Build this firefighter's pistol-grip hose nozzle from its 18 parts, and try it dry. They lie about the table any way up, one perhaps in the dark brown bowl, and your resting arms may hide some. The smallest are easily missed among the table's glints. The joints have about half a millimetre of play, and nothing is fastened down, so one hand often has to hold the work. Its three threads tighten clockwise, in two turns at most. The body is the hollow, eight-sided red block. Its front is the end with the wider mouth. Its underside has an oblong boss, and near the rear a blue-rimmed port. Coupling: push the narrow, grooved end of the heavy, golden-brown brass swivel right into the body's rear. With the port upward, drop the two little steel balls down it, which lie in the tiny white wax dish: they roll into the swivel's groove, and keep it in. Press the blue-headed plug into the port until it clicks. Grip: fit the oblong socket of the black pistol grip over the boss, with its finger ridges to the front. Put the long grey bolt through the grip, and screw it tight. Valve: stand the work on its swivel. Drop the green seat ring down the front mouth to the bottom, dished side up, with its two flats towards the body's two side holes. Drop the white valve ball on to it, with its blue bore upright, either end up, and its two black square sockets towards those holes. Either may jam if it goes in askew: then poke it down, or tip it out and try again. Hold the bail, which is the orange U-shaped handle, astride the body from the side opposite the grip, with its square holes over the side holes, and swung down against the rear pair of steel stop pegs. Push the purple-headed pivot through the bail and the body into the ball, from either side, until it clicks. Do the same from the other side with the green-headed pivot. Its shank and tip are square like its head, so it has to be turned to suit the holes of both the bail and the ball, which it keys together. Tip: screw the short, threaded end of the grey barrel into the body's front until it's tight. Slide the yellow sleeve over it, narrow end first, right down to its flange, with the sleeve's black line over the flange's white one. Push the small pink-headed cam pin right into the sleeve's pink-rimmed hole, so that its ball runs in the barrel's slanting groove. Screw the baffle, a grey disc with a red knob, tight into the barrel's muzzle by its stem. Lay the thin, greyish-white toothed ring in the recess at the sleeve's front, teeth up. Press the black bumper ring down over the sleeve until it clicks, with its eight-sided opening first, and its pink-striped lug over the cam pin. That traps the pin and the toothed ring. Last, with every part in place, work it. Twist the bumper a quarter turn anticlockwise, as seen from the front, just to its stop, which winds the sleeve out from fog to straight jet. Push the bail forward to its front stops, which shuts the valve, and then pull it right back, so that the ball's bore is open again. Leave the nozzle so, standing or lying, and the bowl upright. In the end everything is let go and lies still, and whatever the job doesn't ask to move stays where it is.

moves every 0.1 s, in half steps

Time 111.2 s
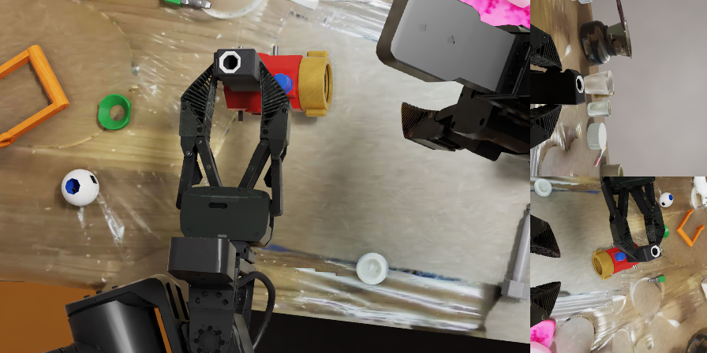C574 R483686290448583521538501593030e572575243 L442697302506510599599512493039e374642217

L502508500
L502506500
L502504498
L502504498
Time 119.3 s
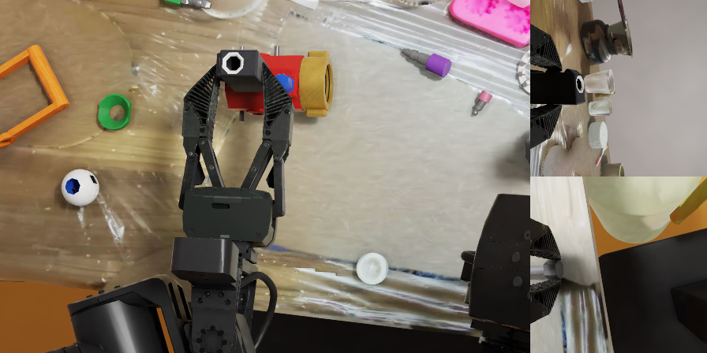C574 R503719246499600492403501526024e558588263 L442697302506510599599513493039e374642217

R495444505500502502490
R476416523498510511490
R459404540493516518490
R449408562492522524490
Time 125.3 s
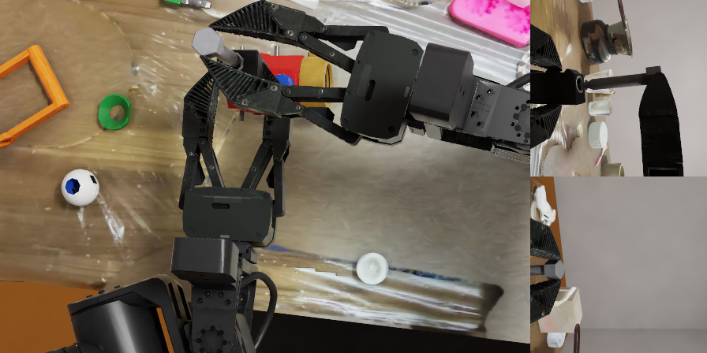C574 R443668299405496531532499595024e546612258 L442697302506510599599513493039e374642217

R498506498
R498506500
R500508500
R502508498
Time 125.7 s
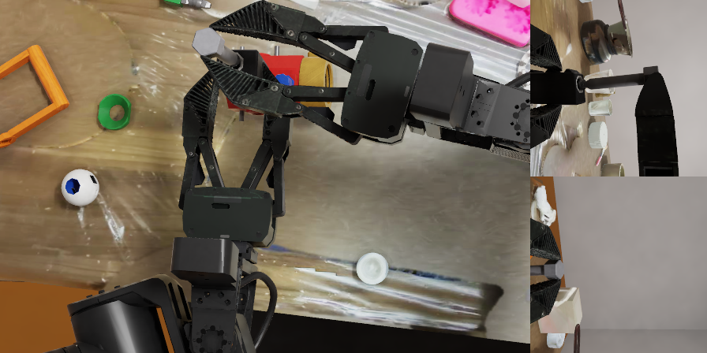C574 R442668299405495531531499595024e545613258 L442697302506510599599513493039e374642217

R502510498
R499512496
R499518496
R499524496
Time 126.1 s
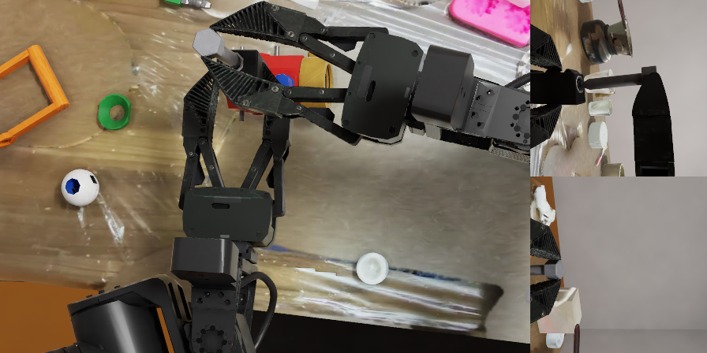C574 R442669299405494531531499595024e544614257 L442697302506510599599513493039e374642217

R500526498
R502522500
R500518498
R500520500
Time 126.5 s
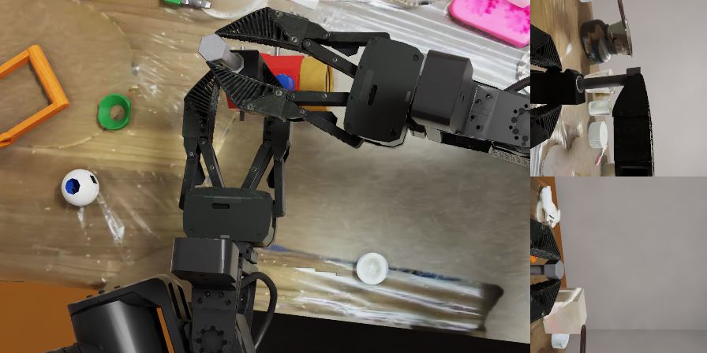C574 R442673298405495531531499595023e542617257 L443697301506510599599513493039e374642217

R500518500
R500518500
R502518500
R502518500
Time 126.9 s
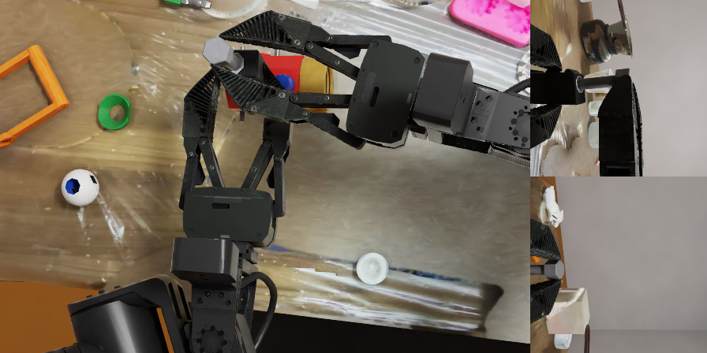C574 R442676298405495531531499595023e540619256 L443697301506510599599513493039e374642217

R500518500
R500518500
R500518500e495516483
R500518500e494516481
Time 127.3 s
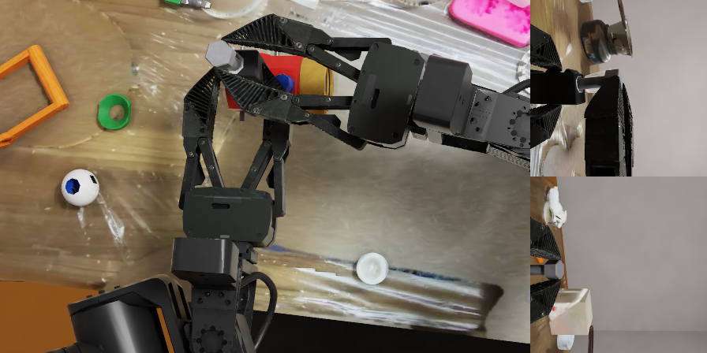C574 R442679299405495530531499595023e537622254 L442697301506510599599513493039e374642217

R502518502
R502518500
R502520500
R502520502
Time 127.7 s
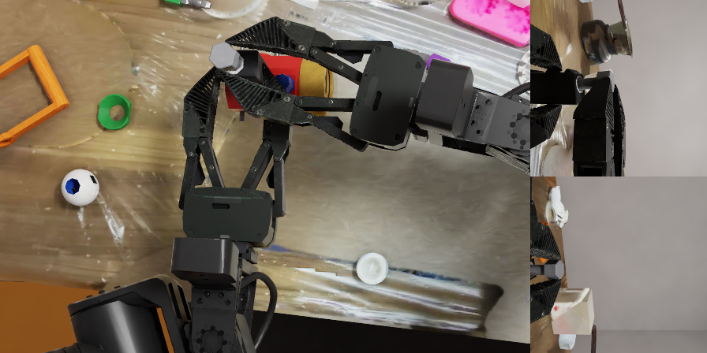C574 R442681299405495531531499595023e535625252 L442697301506510599599513493039e374642217

R502522502
R502518500
R502514500
R502508500
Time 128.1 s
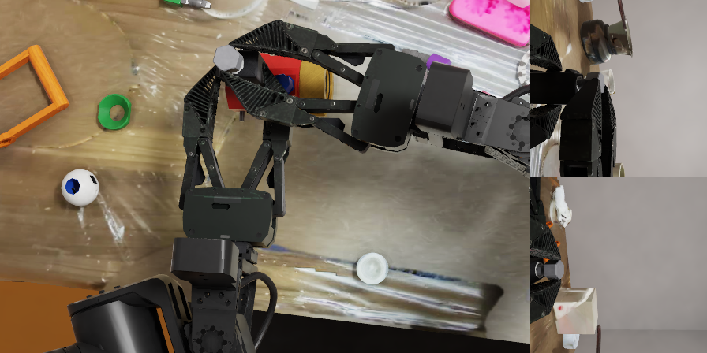C574 R442684299405495531531499595023e533627251 L442697301506510599599513493039e374642217

R502504500
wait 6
R502502500500500498516
R502502500500500500516
R500500500500500500514
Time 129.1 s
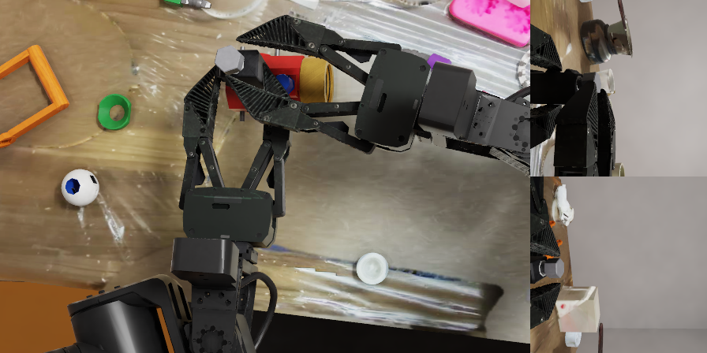C574 R443685299405496532532499595034e533627251 L443697301506510599599513493039e374642217

R496498499500500500506
R493496495
R498496498
R497496496
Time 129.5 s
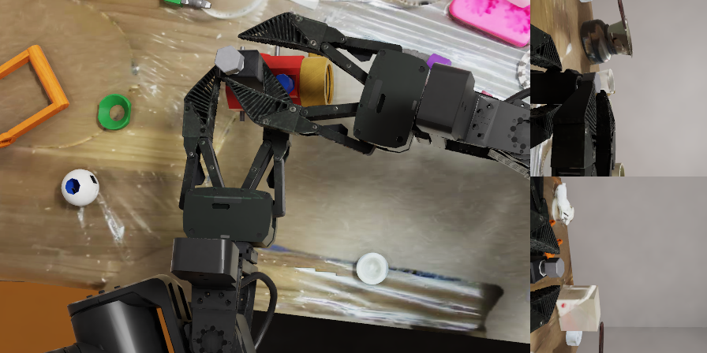C574 R443685299405496532532499595038e533626251 L443697301506510599599513493039e374642217

R497496496
R495496497
R495496497
R495496497
R495496497
R495496497
R495496497
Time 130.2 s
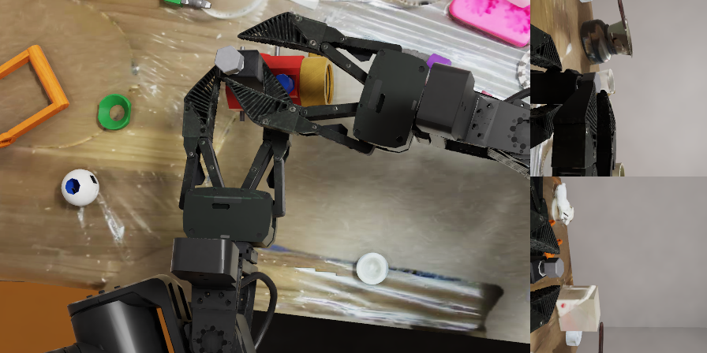C574 R443685299405496532532499595038e533626251 L443697301506510599599513493039e374642217

R497498496
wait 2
R525500491
R550500483
R558504483505494495500
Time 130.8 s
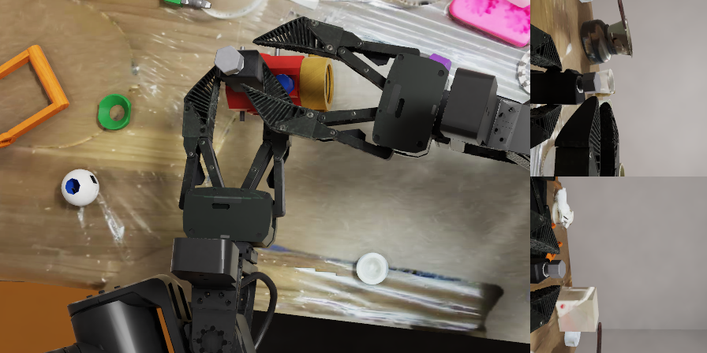C574 R448684297405496530530498595038e535626250 L443697301506510599599513493039e374642217

R548500483509488492500
R526492497518482488500
R511488502523478483500e520476519
R502484510525476483500e519474525
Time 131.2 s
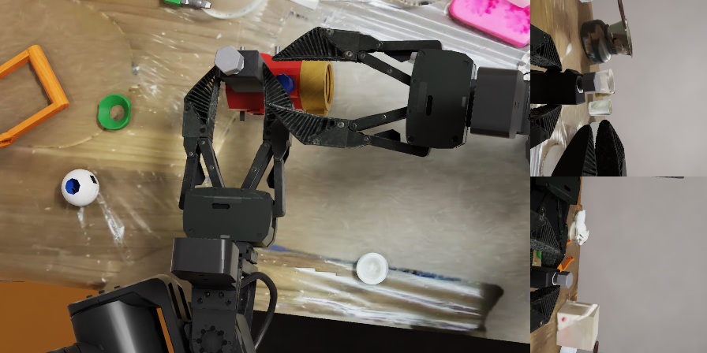C574 R452684293401502515515485598038e539622252 L443697301506510599599513493039e374642217

R503480516526478485500
R498484513526476485500
R498484513528474485500
R498486513527474483500
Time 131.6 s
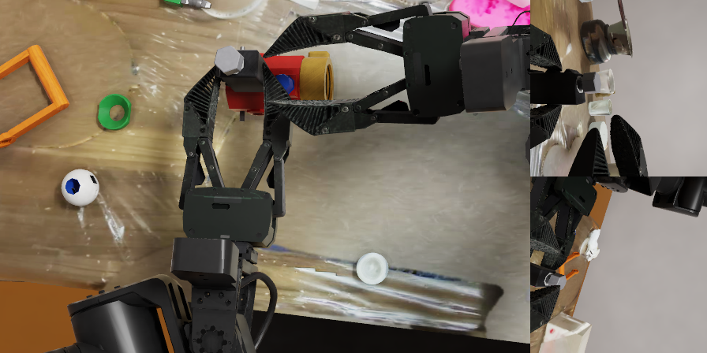C574 R451682293401513497493467594038e540616258 L442697301506510599599513493039e374642217

R497488515525476483500
R497484515526476485500e503470528
R496486511526474485500e503472526
R494484513526476487500
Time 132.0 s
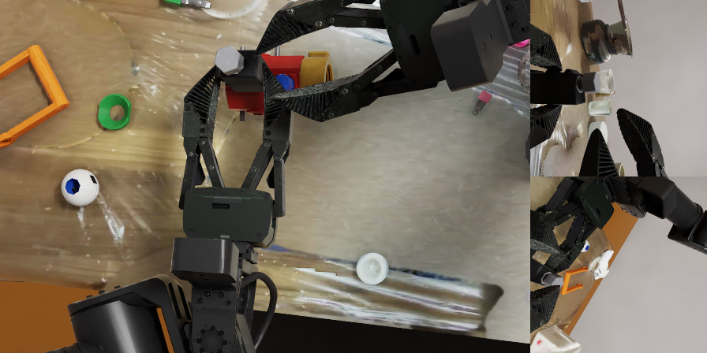C574 R451681293404525484474455586038e541611264 L442697301506510599599513493039e374642217

R494486511526476487500
R494486511526474485500
R492486512526474485500
R490484510526474485500
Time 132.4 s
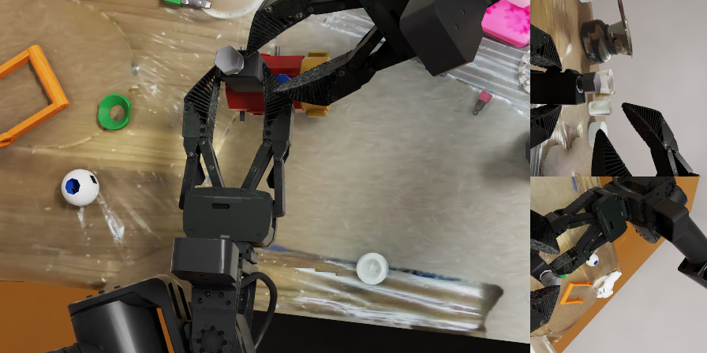C574 R450680294413541471451445568038e541603270 L442697301506510599599513493039e374642217

R491486508526474485500
R491484508526474487500
R491486508526474487500
R489488508526474485500
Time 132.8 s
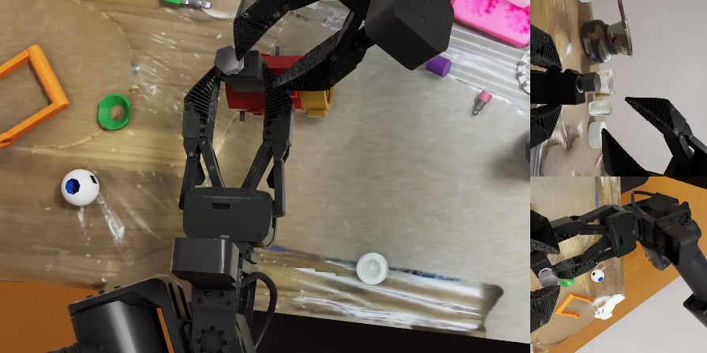C574 R450679294425556464434442547038e540597275 L442697301506510599599513493039e374642217

R489486508526472485500
R489486506526472485500
R489486508526474485500
R491486506524474485500
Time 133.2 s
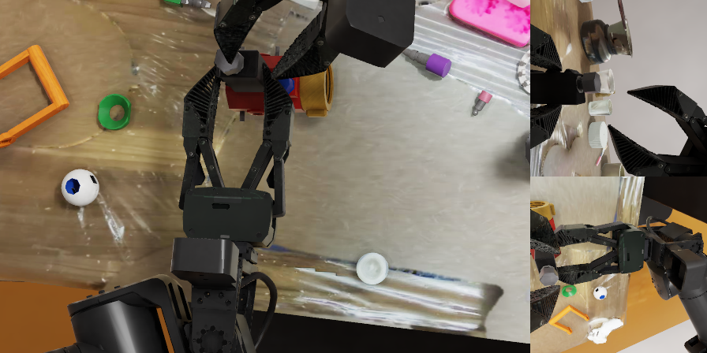C574 R449679295440570462420444523038e538590279 L442697301506510599599513493039e374642217

R489488506524472485500
R489490504526472485500
R489490504526472485500
R489488504524472485500
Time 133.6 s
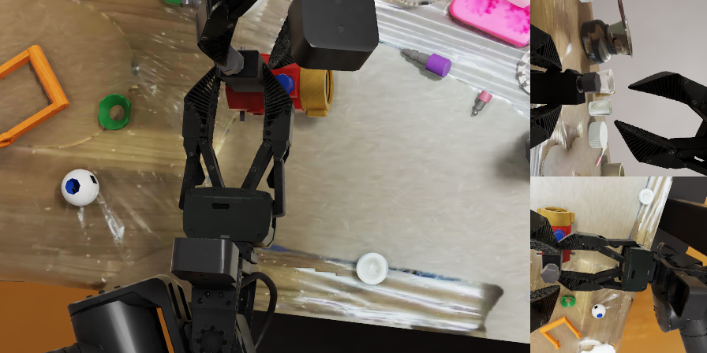C574 R448678296456583466412453498038e535585283 L442697301506510599599513493039e374642217

R489488504524474485500
R488490502524472485500
R490492502526472485500
R488492502526472485500
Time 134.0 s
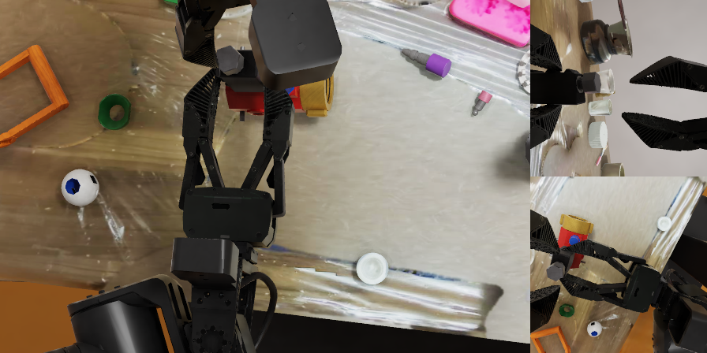C574 R447677297472592474410465474038e530580286 L442697301506510599599513493039e374642217

R490492500524472485500
R488494502524472485500
R488494502523472483500
R488494500523472483500
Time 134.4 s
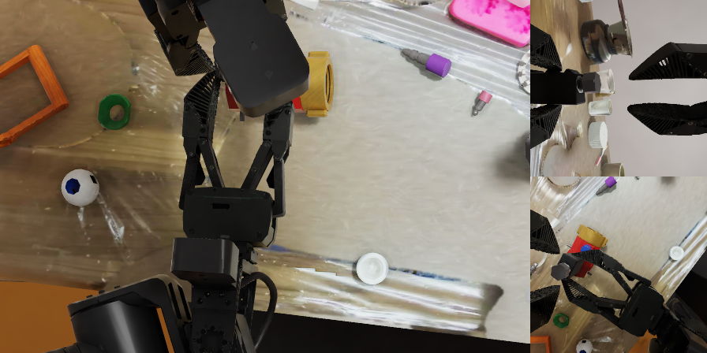C574 R446676298487598487414482453038e524576289 L442697301506510599599513493039e374642217

R486496503524472485500
R486500503524474485500
R486504503521474484500
R487504498514482489500
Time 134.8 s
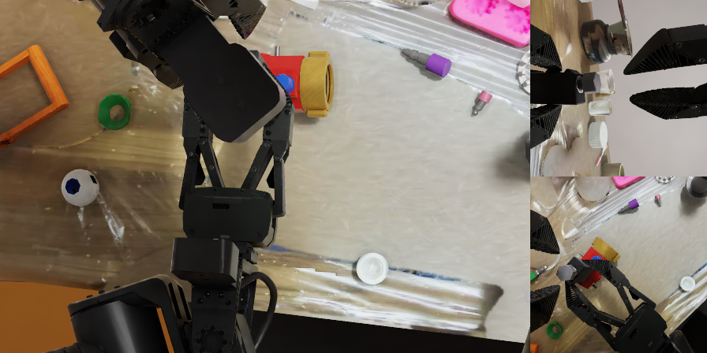C574 R444676299499600501422499437038e516574291 L442697301506510599599513493039e374642217

R491502498506492497500e488510500
Re502512498
hold
hold
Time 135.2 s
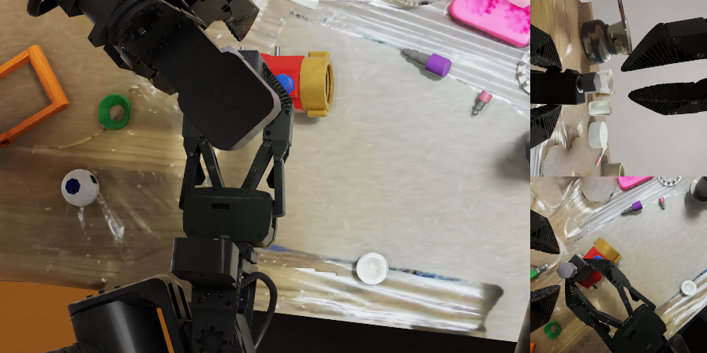C574 R443676299499600502424501435038e515575292 L442697301506510599599513493039e374642217

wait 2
R500514500500494500500
R498526500500490502500
R497530496500492502500
R499526496500494500500
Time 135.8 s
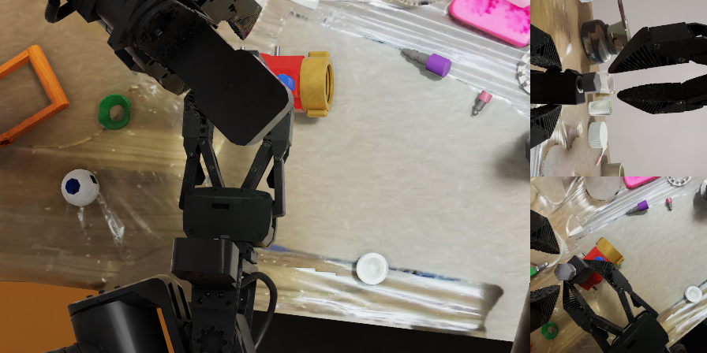C574 R443681299498600503427501432038e514577291 L442697301506510599599513493039e374642217

R499520494498494500500
R499518496498494500500e497522496
R499516496e499524496
R495516495500496500500
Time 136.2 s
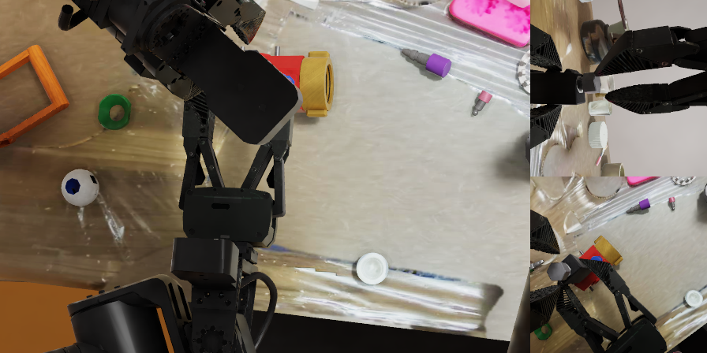C574 R443684299498600503429501429038e513581291 L442697301506510599599513493039e374642217

R498514498
R497508496498498502462
R499504496498498500462
R502502498500500500470
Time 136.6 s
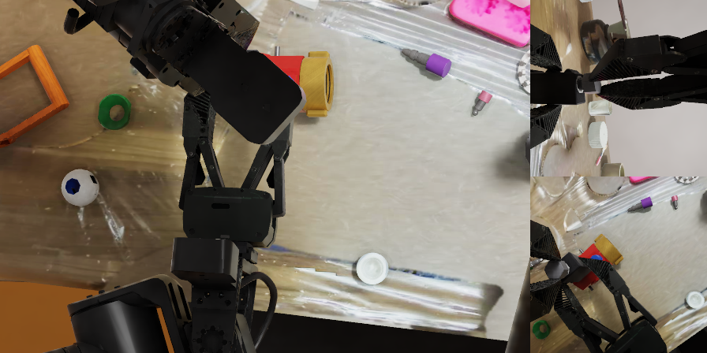C574 R443685299497600503431500428021e513582291 L443697301506510599599513493039e374642217

R500500500500500500479
R500500498500500500479
R502500498500500500479
R502502500498546500490
R500502500498594502490
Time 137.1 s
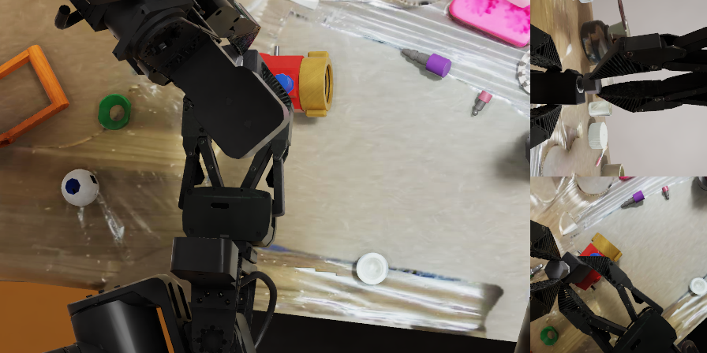C574 R442685299498600503422500437021e515583290 L442697302506510599599513493039e374642217

R504504497497612505490
R503502495497612505490
R503502495497612505490
R501502496497606505490
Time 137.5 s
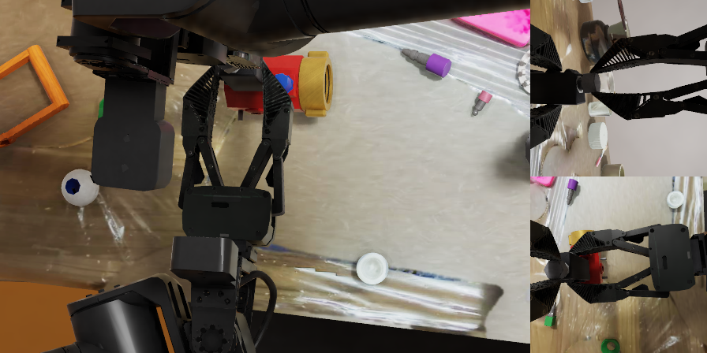C574 R443685299498600503403498523021e525596283 L442697302506510599599513493039e374642217

R501502496496568503490
R499502496497570505490
R500502498497596505490
R497502496499596504490
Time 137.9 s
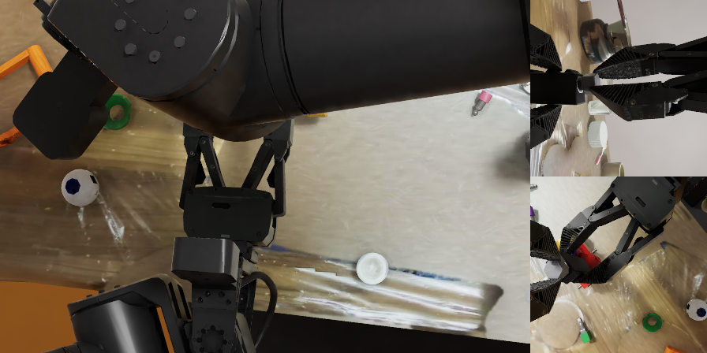C574 R443685299498600503433497574021e523606278 L443697302506510599599513492039e374642217

R495502497498582502490
R494502499498550502490
R494502499500522502490 L496502501
R496500501500508502490
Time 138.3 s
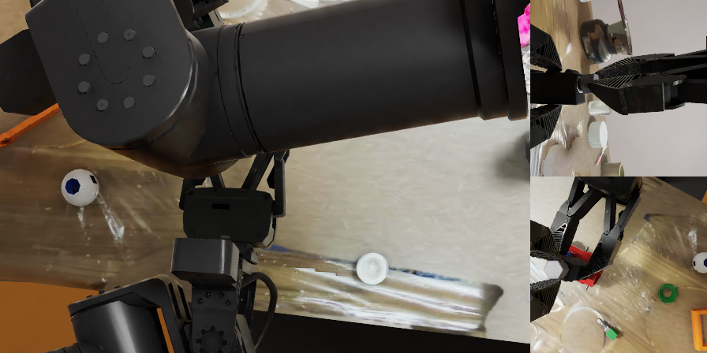C574 R443686299498600503459497591021e517611277 L443697301506510599599513493039e374642217

hold
hold
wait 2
Re495476519
Re492452536
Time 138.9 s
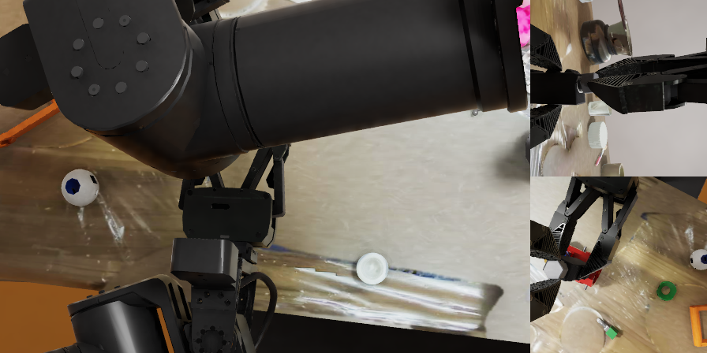C574 R443686299496600502461497592021e517608278 L442697301506510599599512493039e374642217

Re490438543
Re485436539
Re483434538
Re480434534
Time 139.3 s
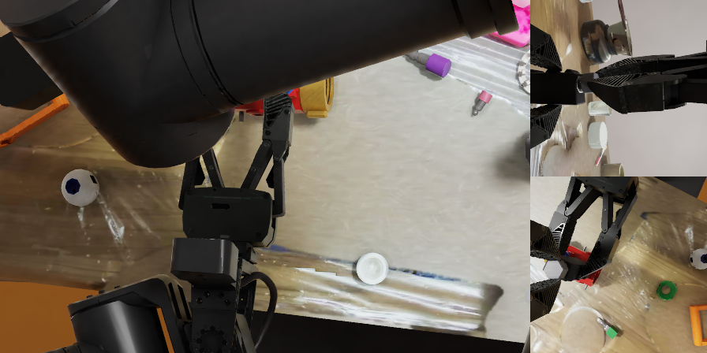C574 R443686299496600502462497592021e515595286 L442697301506510599599512493039e374642217

Re477432531
Re475432527
Re472432524
Re469432520
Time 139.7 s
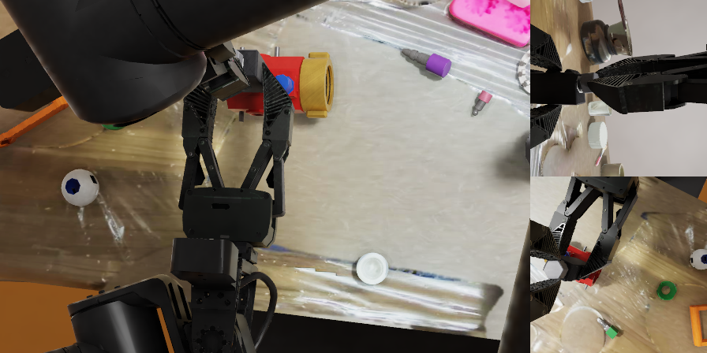C574 R443686299497600502461496592021e511582291 L442697301506510599599512493039e374642217

Re466430516
Re464432513
Re461432509
Re458434504
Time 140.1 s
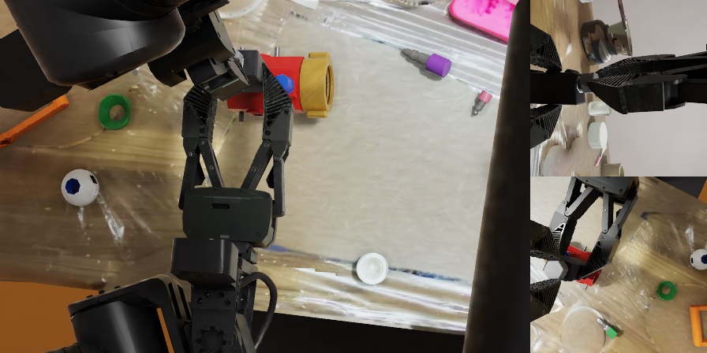C574 R443685299497600502461497592021e504569293 L442697301506510599599512493039e374642217

Re453436501
Re451438497
Re460454495
hold
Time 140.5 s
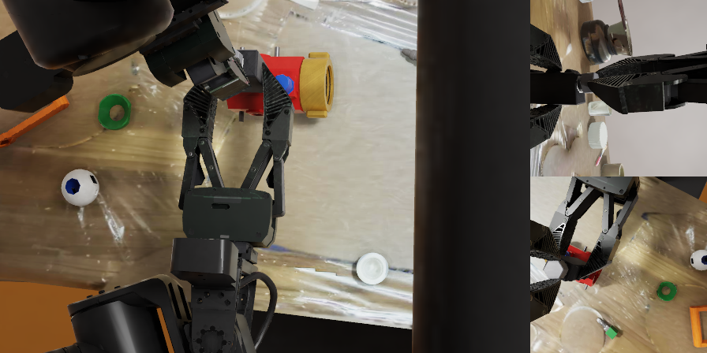C574 R443685299497600503460496592021e497559293 L442697301506510599599512493039e374642217

hold
hold
hold
R500502500500522500490
R500502500500546500490
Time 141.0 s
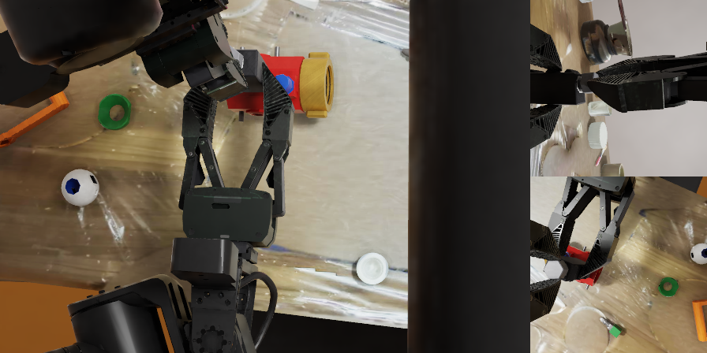C574 R443685299498600503470496595021e497560293 L442697302506510599599512493039e374642217

R500502500498554500490e531566504
R500502500496554503490e539574501
R500504500497556505490
R498504500496556503490
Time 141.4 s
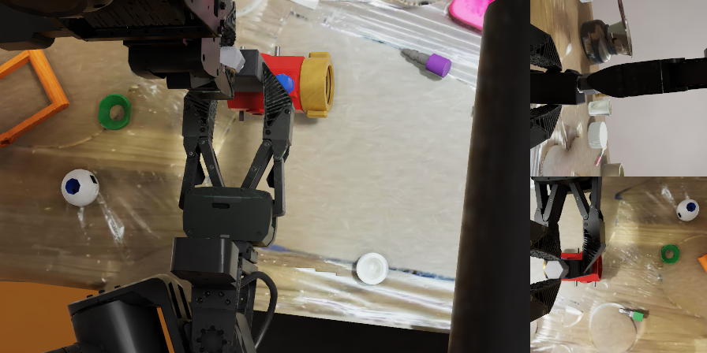C574 R443686299498600503509497600021e503571293 L442697302506510599599512493039e374642217

R498502500498556502490
R498502500498554502490e529546493
R498502500496558503490e535546491
R498502500497564505490
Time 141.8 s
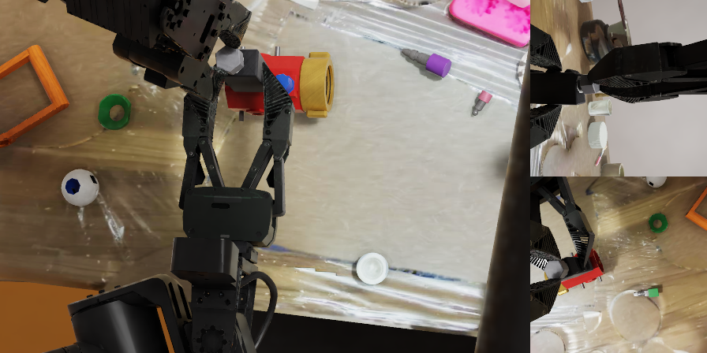C574 R443686299499600503548498588021e508580292 L442697302506510599599512493039e374642217

R498504500497582505490
R500502500497598505490
R500502500497608505490
R502502498497612505490
